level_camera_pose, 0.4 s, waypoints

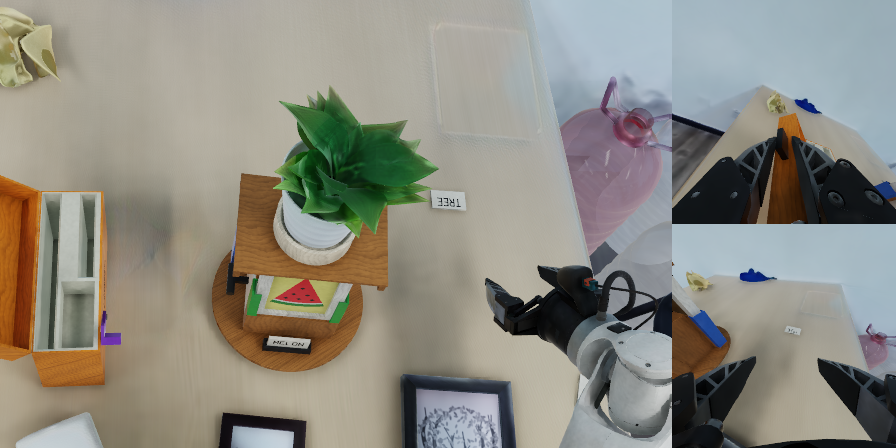R 448 1030 486, -31 59 75, 93 3 35, 80. L -259 984 468, 6 31 95, 88 -46 9, 19. Camera 1170, 17 87 47, 98 -19 0
R612758372469559575593503535080 L435746367506531595588454509019

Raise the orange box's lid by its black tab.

L435747367507530595587451509019
